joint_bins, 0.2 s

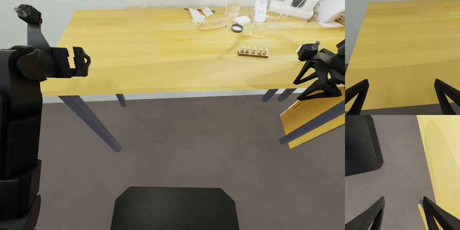R joints -48 62 48 -89 -77 59 80, 505 -334 57, 6 27 -96, 98 -20 0, 56. L joints 13 -27 1 119 24 11 -75, 563 310 95, 82 0 -58, 0 -100 0, 99. Torso joints 140. Base. Camera 221 24 386, 51 0 -86, 1 -100 1

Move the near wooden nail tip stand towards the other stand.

128 128 128 128 128 128 128 143 128 128 128 128 128 128 128 253 128 136 129 129
